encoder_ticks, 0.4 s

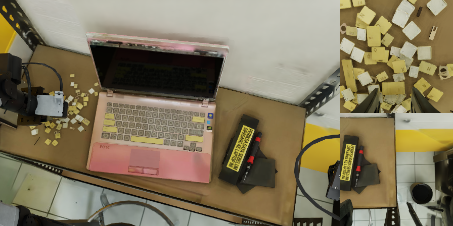R joints -12 78 99 -83 -5 -12, 280 -355 311, 47 -2 -88, 0 -100 2, 98. L joints 19 101 61 -45 13 94, 314 374 36, 16 -19 -97, -96 -25 -11, 32. Camera 123 -36 895, 31 8 -95, 25 -97 0
1906,2935,3174,1098,1991,1916,98,2260,3196,2747,1532,2199,3115,32

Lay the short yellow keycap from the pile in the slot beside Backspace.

1906,2935,3174,1098,1991,1916,98,2260,3207,2726,1576,2205,3108,32
